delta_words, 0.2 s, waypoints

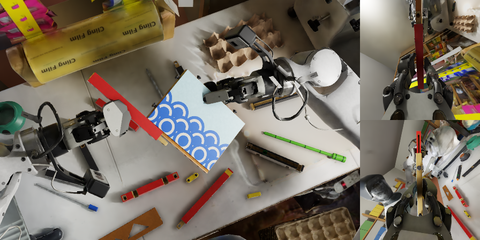R 51 724 275, -93 -16 -33, -28 88 39, 13. L -106 685 232, 90 10 43, -30 85 43, 19. Camera 1063, 0 95 30, 100 0 0

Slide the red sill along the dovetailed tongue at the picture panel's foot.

R near 2 tipnear 1 cw 1 tipleft 1 close 13 L right 6 down 3 near 4 cw 1 tipleft 1 close 15
